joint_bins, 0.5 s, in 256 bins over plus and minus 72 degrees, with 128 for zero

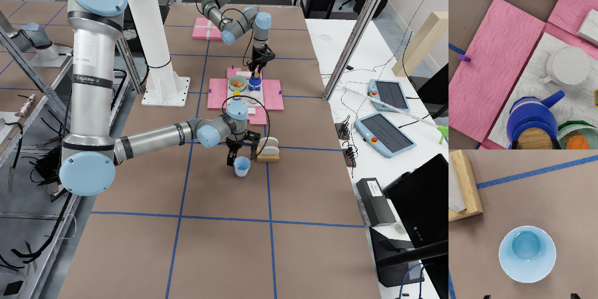R joints 57 -97 110 -74 126 56, 421 -560 121, -1 0 -100, -23 -97 0, 87. L joints -39 -147 -77 -86 -116 -2, 540 31 137, 0 0 -100, -86 -51 0, 40. Camera 401 -1120 1004, -2 56 -83, 100 4 0

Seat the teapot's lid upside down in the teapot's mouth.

128 128 128 128 128 128 255 128 128 129 127 128 128 0
